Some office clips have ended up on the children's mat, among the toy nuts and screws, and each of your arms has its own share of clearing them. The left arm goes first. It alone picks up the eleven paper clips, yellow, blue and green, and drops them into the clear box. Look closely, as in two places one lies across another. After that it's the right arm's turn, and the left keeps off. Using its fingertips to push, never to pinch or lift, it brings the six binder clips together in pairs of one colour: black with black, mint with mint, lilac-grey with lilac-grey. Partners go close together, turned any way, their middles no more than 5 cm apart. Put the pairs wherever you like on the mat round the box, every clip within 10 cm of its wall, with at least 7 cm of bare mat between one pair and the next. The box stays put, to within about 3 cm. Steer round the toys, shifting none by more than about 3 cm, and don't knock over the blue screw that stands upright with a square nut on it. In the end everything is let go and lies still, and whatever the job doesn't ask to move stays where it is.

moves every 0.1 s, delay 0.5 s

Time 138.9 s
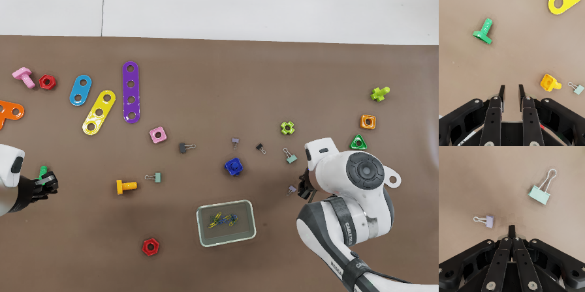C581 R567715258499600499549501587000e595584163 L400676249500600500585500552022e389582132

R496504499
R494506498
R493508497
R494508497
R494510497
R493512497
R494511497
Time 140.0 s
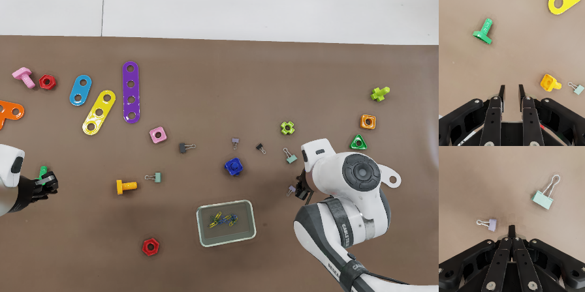C581 R564715258499600500548501588000e595584164 L400676249500600500585500552022e389582132

R498513499500503499500
R499514498
R499513498
R499513498
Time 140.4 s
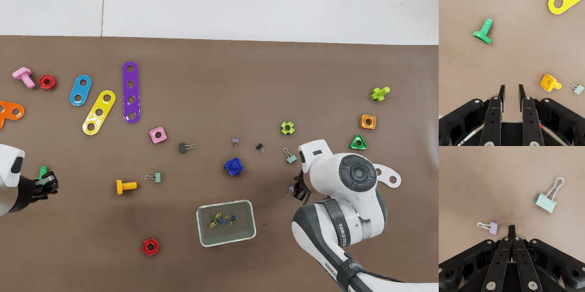C581 R564717258499600500547501588000e594585165 L400676249500600500585500552022e389582132

R499513498
R499513499
R499514499
R499515498
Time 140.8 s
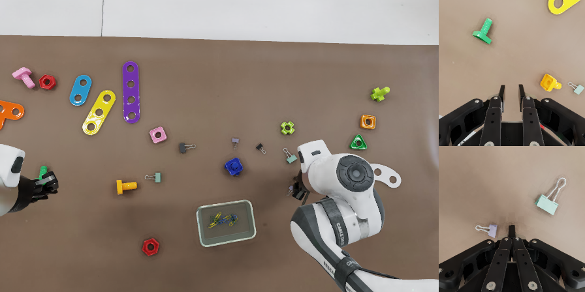C581 R563720258499600500548500588000e594585166 L401676249500600500585500552022e389582132

R500500500500500500500
hold
hold
hold
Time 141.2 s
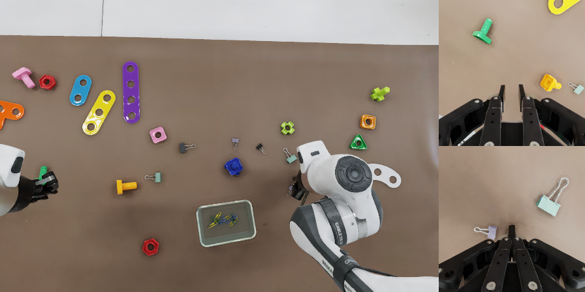C581 R563720258499600500548500588000e594585167 L401676249500600500585500552022e389582132

R502492500500501499500
R505483500499503499500
R502490498
R499499496499503499500
R499503495499503499500
R499504494498502499500
R499504495
R500504495
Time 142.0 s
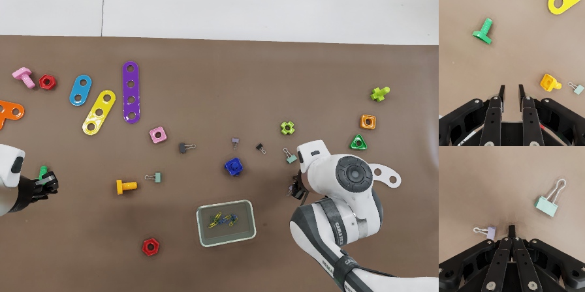C581 R563719259499600501548500588000e594585166 L401676249500600500585500552022e389582132

R500504495499502499500
R500504495498502499500
R501501493
R502497491
R500496489
R497495487
R494495482
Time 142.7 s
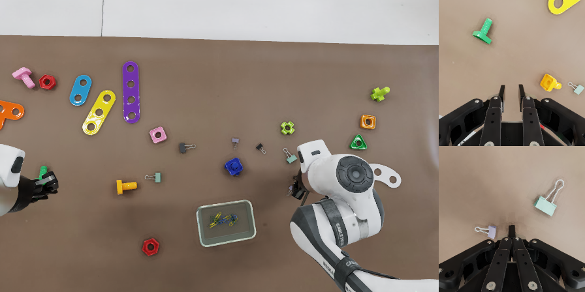C581 R563719258499600501548500588000e594585166 L401676249500600500585500552022e389582132

R492494479
R491493476
R491492474
R490492474
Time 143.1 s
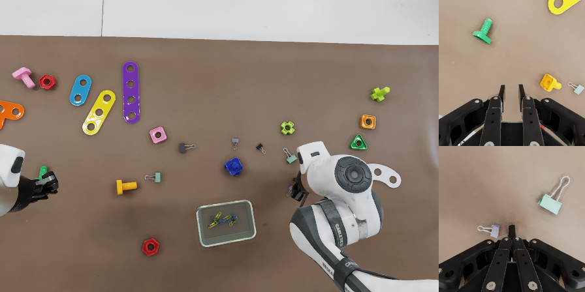C581 R563720256500600499549501587000e594585165 L401676249500600500585500552022e389582132

R490492474
R490492475
R490493475503501501500
R490493476503501501500
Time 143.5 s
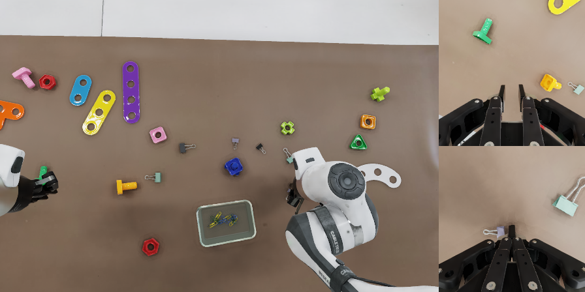C581 R560720251500600498549502587000e593584163 L400676249500600500585500552022e389582132

R489493476503501501500
R489493476503501501500
R489493477503501501500
R489493477503501502500
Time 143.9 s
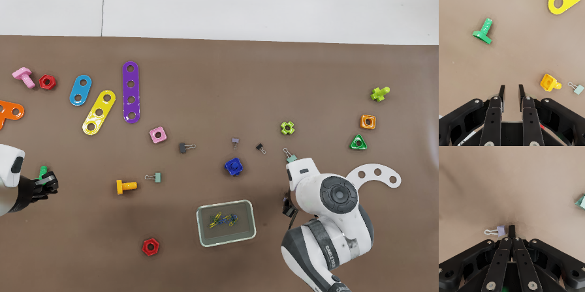C581 R556720244501600497549502587000e593583159 L400676249500600500585500552022e389582132

R489493477503501502500
R491493480502501502500
R492493483502501502500
R493496492502502502500
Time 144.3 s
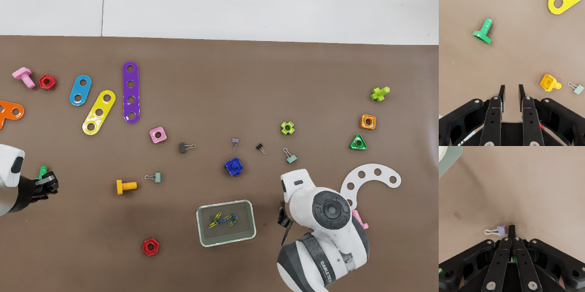C581 R553720237502600498549501587000e593582155 L401676249500600500585500552022e389582132

R493499499502502503500
R494499502502502503500
R495499502502501503500
R496499501501501502500
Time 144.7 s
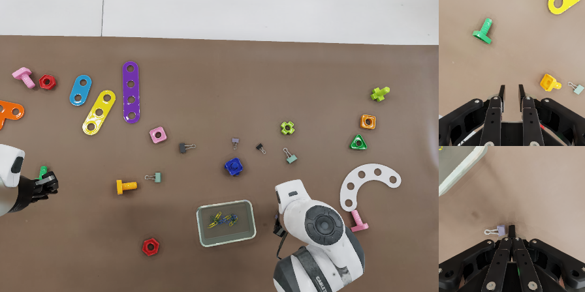C581 R550720231502600498548501588000e593581152 L401676249500600500585500552022e389582132

R496500501
R496500500
R496500500
R496500500
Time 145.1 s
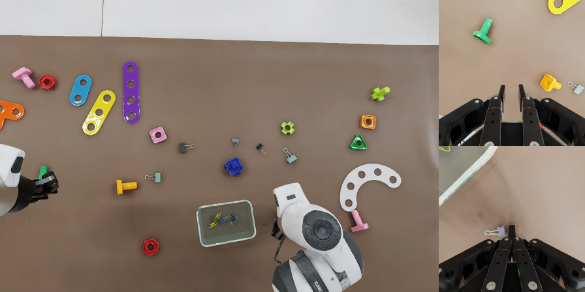C581 R549720231502600499549500587000e593581151 L401676249500600500585500552022e389582132

R497500500
R498500499
hold
hold
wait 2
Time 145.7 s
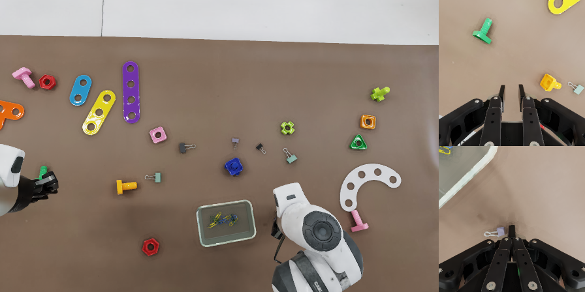C581 R549720231501600500549500587000e593581151 L401676249500600500585500552022e389582132

hold
R501484501
R502468503
R490454517500504500500
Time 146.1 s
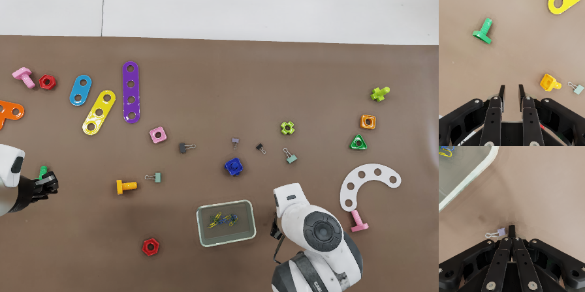C581 R548720231500600500550500587000e594581150 L401676249500600500585500552022e389582132

R478444531500508500500
R465442546500515500500
R455446555499521499500
R448456562498526499500
R445467569497529498500
R444481577496531497500
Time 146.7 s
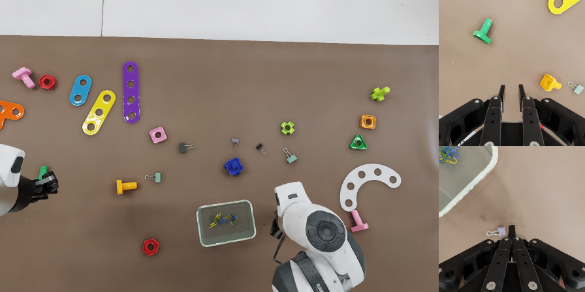C581 R546712235499600501552500585000e594581149 L401676249500600500585500552022e389582132

R444491582496531496500
R445510584497531496500
R447524583497530496500
R459548571498526495500
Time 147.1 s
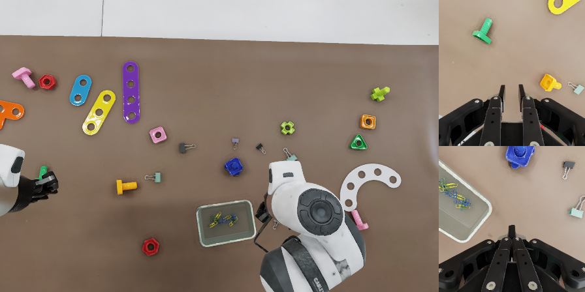C581 R532694248496600503571501571000e591582154 L401676249500600500585500552022e389582132

R471565559498522494500
R488569543499515494500
R500565532500509494500
R508547526502505495500
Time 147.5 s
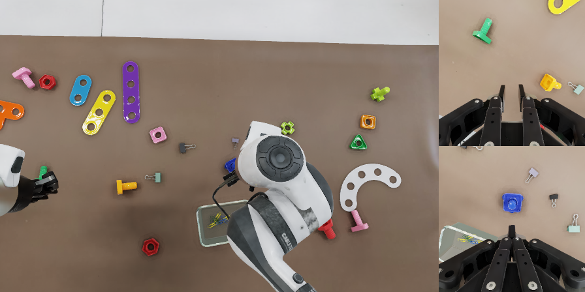C581 R514691268495600501589504545000e583591172 L401676249500600500585500552022e389582132

R513532522503503496500
R513517518503502496500
R512509515503501496500
R511504513503501496500
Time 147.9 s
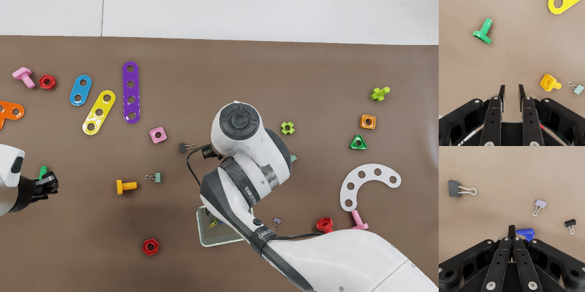C581 R505711279496600497596504529000e575603187 L401676249500600500585500552022e389582132

R510503512503501496500
R509503512503500496500
R510503511503500496500
R510504511503500496500
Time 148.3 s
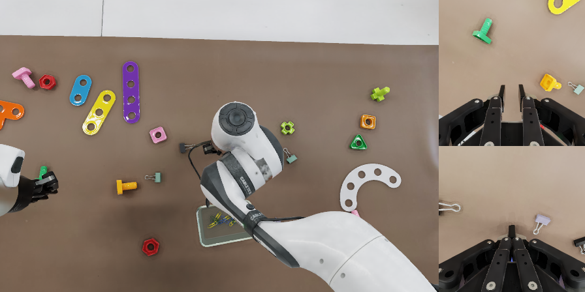C581 R507719281497600497596504527000e573608192 L401676249500600500585500552022e389582132

R510504511502500496500
R509501507502501497500
R508499502
R509498501
R511498501
R517498502
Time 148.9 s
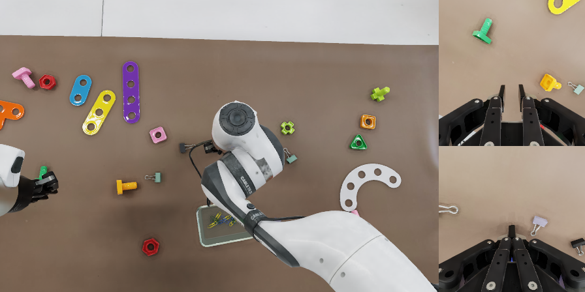C581 R508719282498600499596502527000e573608192 L401676249500600500585500552022e389582132

R521498503
R525498502
R527498501
R524497499
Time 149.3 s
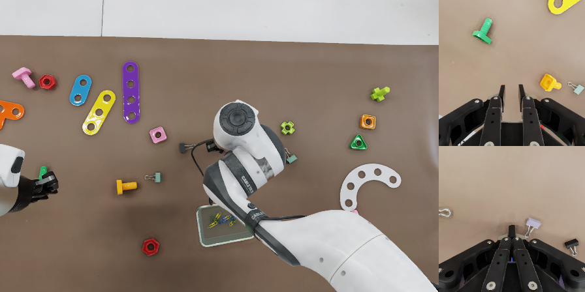C581 R510719283499600500597501526000e573609192 L401676249500600500585500552022e389582132

R521496497
R513496498
R507498499
R504498498
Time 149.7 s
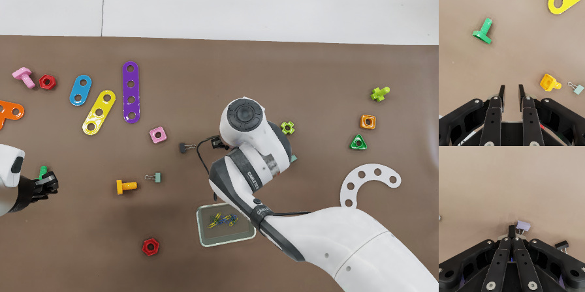C581 R515720286499600500597501524000e575608193 L401676249500600500585500552022e389582132

R503497498
R503497498
R503497498
R503497498
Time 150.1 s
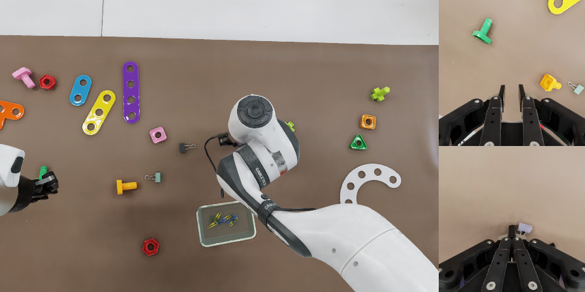C581 R518720288500600500597500524000e576608193 L401676249500600500585500552022e389582132

R503497498
R503497498
R503498497
R503498497
R503498497
R502499497
R502499497
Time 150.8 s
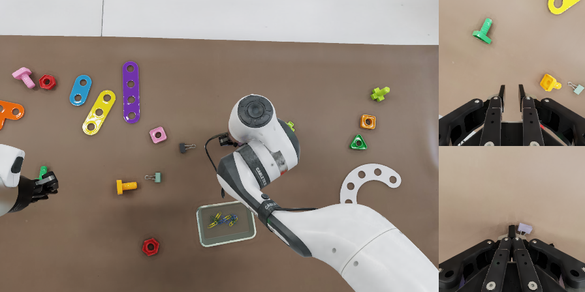C581 R518720288500600500597500526000e576608193 L401676249500600500585500552022e389582132

hold
hold
hold
hold
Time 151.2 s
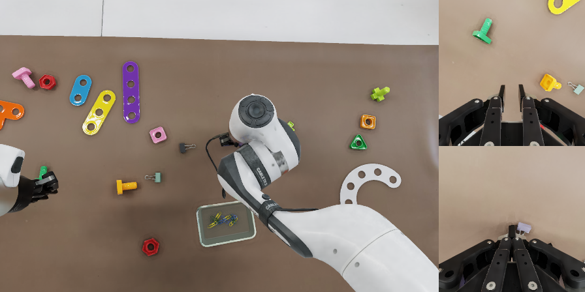C581 R519720287500600500596500526000e577608193 L401676249500600500585500552022e389582132

hold
hold
hold
hold
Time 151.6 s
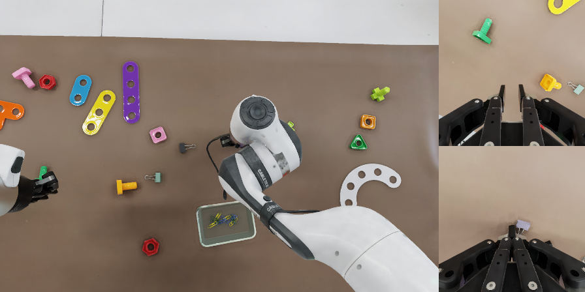C581 R519719287500600500596500526000e577607192 L401676249500600500585500552022e389582132

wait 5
R494486497
R490471493500499500500
R467467487500488500500
R447467481499477499500
R432476478498463498500
R426486480499454497500
R428495485499449497500
R431503490499448498500
R432508494499447498500
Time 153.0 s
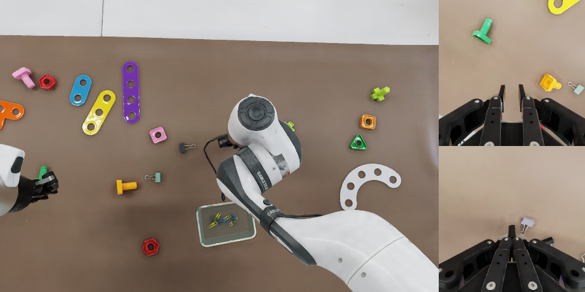C581 R510711283498600501592502539000e575606190 L401676249500600500585500552022e389582132

R431510495499447498500
R426512494499450498500
R421514491499453498500
R431523492500466498500
